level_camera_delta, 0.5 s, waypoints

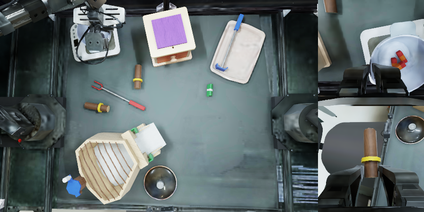R 160 494 -299, -43 84 -32, -19 26 95, 25. L -192 613 323, -2 100 1, -100 -2 0, 3. Camera 702, -3 100 9, 100 3 0

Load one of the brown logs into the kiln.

R500495501499501501476 L496511495498499503523
